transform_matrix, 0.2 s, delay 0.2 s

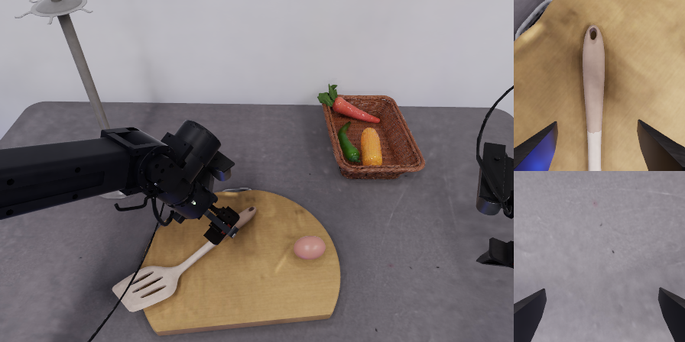R 292 -390 173, 20 14 -97, 92 -36 14, 88. L 369 27 88, 30 -29 -91, -68 -73 1, 61. Camera -35 -59 622, 71 2 -71, 3 -100 0
right matrix: 0.333 0.922 0.198 0.292 0.922 -0.362 0.138 -0.390 0.199 0.136 -0.970 0.173; gripper: 0.088
left matrix: 0.671 -0.679 0.299 0.369 -0.615 -0.734 -0.286 0.027 0.414 0.008 -0.910 0.088; gripper: 0.061

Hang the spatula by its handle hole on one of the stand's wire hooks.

right matrix: 0.333 0.922 0.197 0.292 0.922 -0.362 0.139 -0.390 0.200 0.135 -0.970 0.173
left matrix: 0.673 -0.679 0.293 0.391 -0.621 -0.734 -0.275 0.010 0.402 0.003 -0.916 0.047; gripper: 0.049
